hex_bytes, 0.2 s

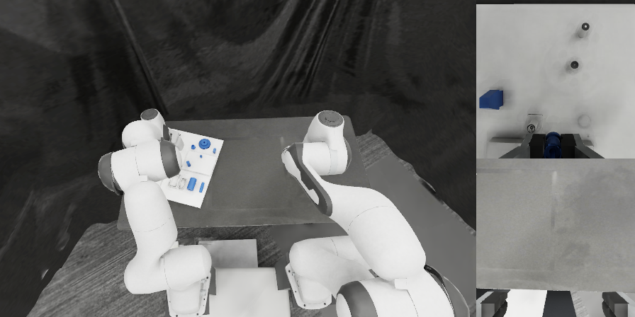R 249 881 449, -1 100 2, 100 1 6, 78. L -376 1145 674, -2 100 2, 97 2 -24, 12. Camera 1197, -1 88 47, 100 1 0

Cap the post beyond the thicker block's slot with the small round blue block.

8008008008008008000007FF7B78078037F27FEFFF
